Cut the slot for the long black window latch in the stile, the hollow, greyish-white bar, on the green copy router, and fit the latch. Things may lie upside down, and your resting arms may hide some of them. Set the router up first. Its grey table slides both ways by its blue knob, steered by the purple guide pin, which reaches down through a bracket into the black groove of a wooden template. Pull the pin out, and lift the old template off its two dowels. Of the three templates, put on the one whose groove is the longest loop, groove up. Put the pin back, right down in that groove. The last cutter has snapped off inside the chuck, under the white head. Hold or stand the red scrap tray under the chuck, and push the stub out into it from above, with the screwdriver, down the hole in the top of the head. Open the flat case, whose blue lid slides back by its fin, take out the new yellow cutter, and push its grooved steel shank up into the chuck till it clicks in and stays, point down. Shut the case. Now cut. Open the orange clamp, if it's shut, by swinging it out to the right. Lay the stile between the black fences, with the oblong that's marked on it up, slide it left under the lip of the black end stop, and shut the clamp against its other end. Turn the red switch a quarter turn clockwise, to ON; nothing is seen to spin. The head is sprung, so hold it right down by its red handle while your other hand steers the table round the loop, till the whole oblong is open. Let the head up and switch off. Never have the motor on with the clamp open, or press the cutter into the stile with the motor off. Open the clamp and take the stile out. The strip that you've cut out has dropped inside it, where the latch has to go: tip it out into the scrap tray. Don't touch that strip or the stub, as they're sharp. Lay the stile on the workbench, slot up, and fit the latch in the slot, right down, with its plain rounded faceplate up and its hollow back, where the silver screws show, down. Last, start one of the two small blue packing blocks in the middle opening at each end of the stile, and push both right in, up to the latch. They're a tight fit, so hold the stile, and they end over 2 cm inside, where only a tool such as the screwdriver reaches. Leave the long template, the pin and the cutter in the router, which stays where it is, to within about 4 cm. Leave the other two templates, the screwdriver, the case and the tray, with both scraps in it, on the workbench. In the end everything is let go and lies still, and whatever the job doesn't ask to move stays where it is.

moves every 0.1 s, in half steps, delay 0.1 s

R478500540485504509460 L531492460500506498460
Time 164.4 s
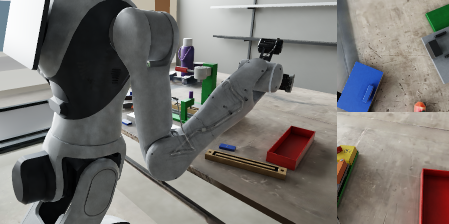C521 R595550462548528583586503450121e506577386 L478546587571556542550502413120e379554524

R457502580473506518460 L561486422501514496460
R441506603471502517460 L576496404503520495460e499490514
R446526600471502517460 L576508404503518495460e497488514
R447540598473502518468e562482534 L570524402502518499468
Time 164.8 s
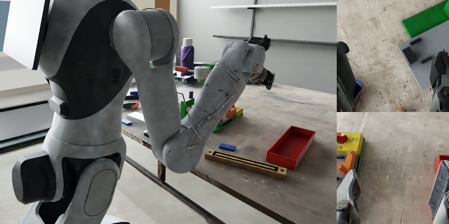C521 R586556478547553571582504443062e513575393 L491546570577553535541501409062e381554525

R447548596473502518483e563478536 L572526403503518497483
R462546571477500511495 L559522422501514496495
R472534555484500508500 L544518439499512496500
R477534544485502509500 L539514452501510496500
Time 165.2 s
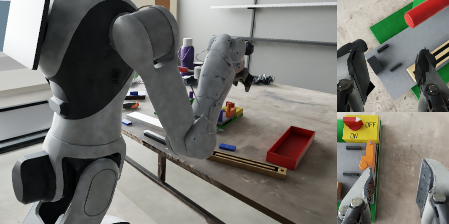C521 R578564492542567561580504441046e522573400 L503550555581551529532502405045e384556525

R477532544487502509500e560470499 L536516453500508498500
R473556549483502510500 L551524435501512496500
R474578555477502509500 L567534416501516494500
R478552538486500507500e529482517 L569546406501516496500
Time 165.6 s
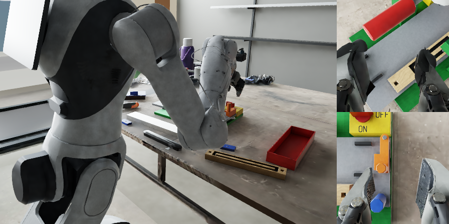C521 R572577503537578551578503438045e530568403 L514555541585547522524503403045e390560523

R495514511 L567550407501516496500
R504498499 L566560411501516496500
L562570417500516498500
Re519488490 L535546449498510500500
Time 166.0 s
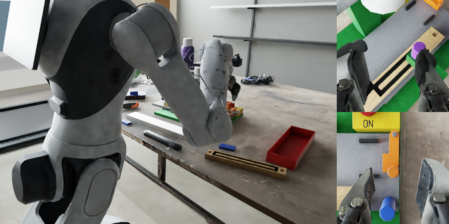C521 R571578504537579550579502438045e533566404 L528566524589544514514503401045e396564519

Re519488490 L511516482
R504498499
hold
hold
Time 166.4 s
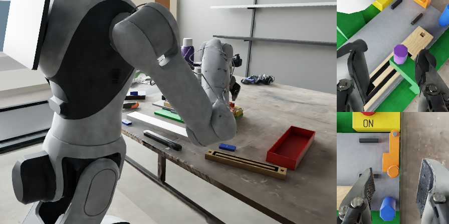C521 R571578504537579550579502438045e535566403 L530568522589545512512503401045e398566517

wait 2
R499524504 L514508495501498486500
R499546506500504500500 L529516491502498474500
R495558503498504501495 L529536484501500473500
R496554501498500501495e498502483 L530538489503498472500
R496540499500500500491e507496481 L520540493500498482495
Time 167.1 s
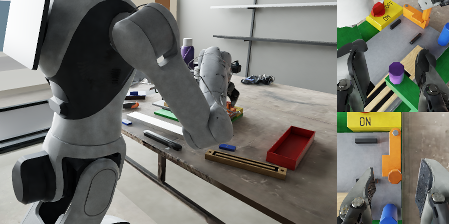C521 R571587506537578550578503437042e533567402 L536570520596522515514503401045e396567512

R499532496498500500493 L514540493499500489495
R499518498498500501490 L506522500499500496490
R500508498500500502490 L500512500500500502490
R498500500500500500490 L500502500500500500490
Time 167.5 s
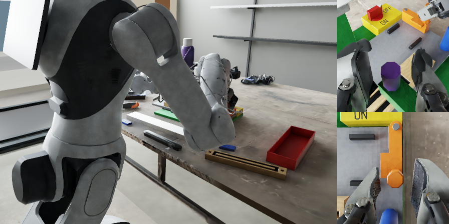C521 R571591505537579549578502437031e533567400 L538575520597518515515502401036e396569509

R500500500500500500490 L500500500500500500490
R500500500500500500490 L500500500500500500490
R500500500500500500490 L500500500500500500490
R500500500500500500491 L498500500500500500490
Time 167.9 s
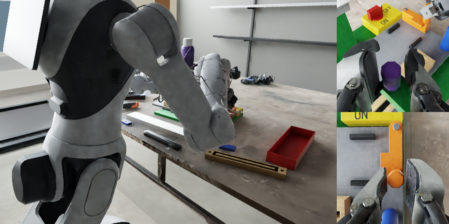C521 R571591505537579549578502437017e533567400 L538575520597518515515502401022e396569509

R500500500500500500492 L498500500500500500490
R500500500500500500495 L499500498500500500491
R500500500500500500495 L500500498500500500495
R500500500500500500505 L500500498500500500495
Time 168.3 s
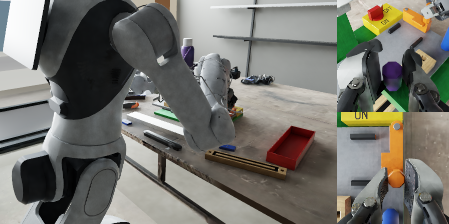C521 R571591505537579549578502437016e533567400 L538575520597518515515502401019e396569509

L499500498500500500495
L499500498498500500505
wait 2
L502492500
L504482501
L504468501
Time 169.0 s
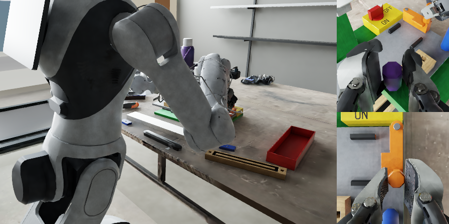C521 R571591505537579549578502437016e533566400 L538574520597518515515502401019e396569509

L504460501
Re518488492 L504454501
Re521486491 L502454500
R517500484 L502452500
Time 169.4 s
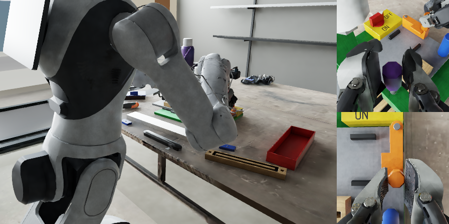C521 R571591505537579549578503437016e535566399 L538568520597519515515502401019e397568510

R533500467 L502454500
R544500457 L502454500
R544500457 L502454500
R541500459e518480459 L468468513499500514500
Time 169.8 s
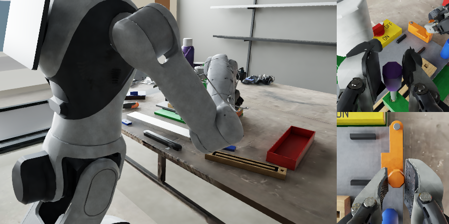C521 R578591499537579549578503438016e537563392 L539559519597519514514501401019e398567513

R541500459e518478459 L436484525499500529500
R544500457 L419488535500500531500
R544500457 L417492535498500532500
R544500457 L417494537499500535500
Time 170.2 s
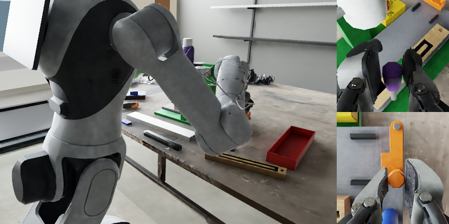C521 R584591492537579550578503438016e539561386 L525559523591539512513502401019e394564518

R543500459 L417494537499500535500
R540500465500492500500 L452490525502498517500
R537502468500484500500 L488490514
R537502474498476500500 L500496502
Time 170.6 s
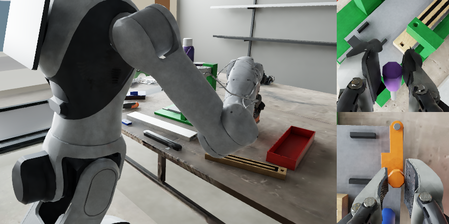C521 R592591485533579552582503444016e541558380 L513559528583555512512503401019e390560524

R538502479498468500500
R539502483500468500500
R543502484500470500500
R543502492498468500500 Le497490514
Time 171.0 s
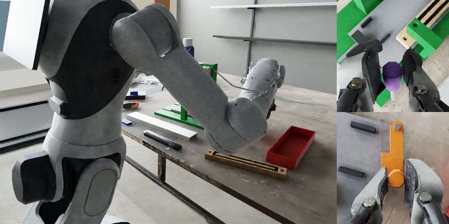C521 R597591482520578559593503464016e544554378 L513559528583555512512503401019e390560524

R544502497498468500500 Le497488514
R545502501498472500500
R546500505498474500500
R541500517500476500500
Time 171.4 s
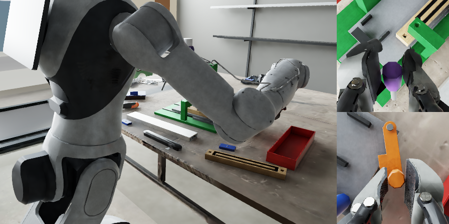C521 R604591482505579561599502490017e549549384 L513559529583555513513504401019e390559525

R535500523500478500500
R530498528500476500500
R530498530501476502500
R520496519501488502500
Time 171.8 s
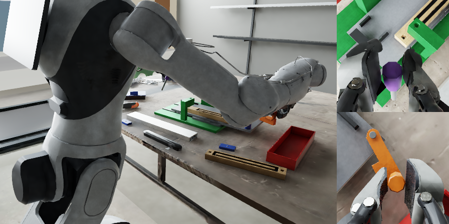C521 R611592486491579561599502512017e555544396 L513559529583555513513504401019e389558525

R509496506
R504496501500500500529
R504496501500500500529
R502498499500502498519
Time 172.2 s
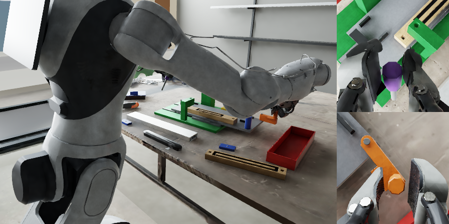C521 R612592487490579561599503513033e556541400 L513559529583555513513504401019e389558525

hold
hold
hold
hold
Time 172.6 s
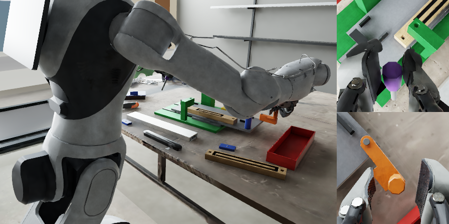C521 R612591487491578561599502513044e557541399 L513559529583555513513504401019e389558525

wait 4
R500460500
R498418500500498500500
R465416510500482498516
R431440514500470498516
R427472513500472500510e510476478
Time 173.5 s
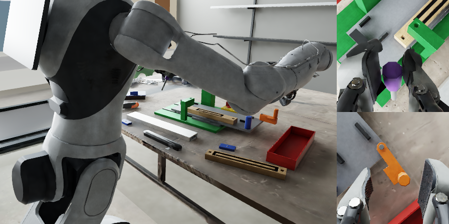C521 R607579487486578560598502520054e558538397 L513559529583555513513504401019e389558525

R442488508500476500500e510474478
R448496503497478497500
R447492507499478498500
R451496508500480500500e520434476
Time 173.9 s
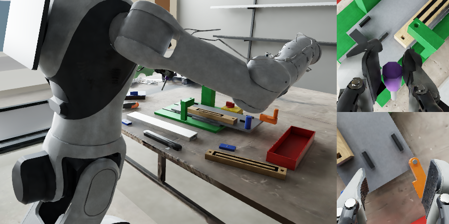C521 R594575489476578557593502537060e560533393 L513559529583555513513504401019e389558525

R465504499496484499500
R470506497497484497500
R464502503498484500500
R467504500496484499500
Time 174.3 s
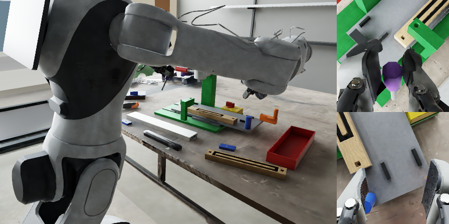C521 R584576491468578554588502548060e564518390 L513559529583555513513504401019e389558525

R467500502499484498500e509416513
R469506500499484498500e505418520
R471508499497484497500
R471510499497484497500
